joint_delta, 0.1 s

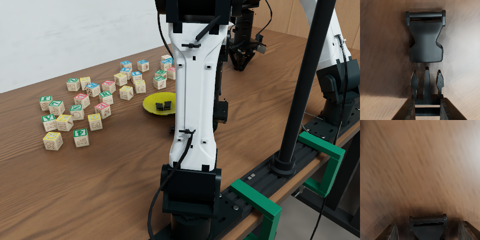R joints -15 128 93 -56 -1 92, 400 -358 13, -1 1 -100, -96 29 1, 38. L joints -51 96 51 -45 -1 1, 172 51 22, 0 1 -100, -77 -64 -1, 18. Camera -212 458 456, 62 -54 -56, -65 -76 0

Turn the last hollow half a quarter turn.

R500507506494498497494 L503514486506503508482
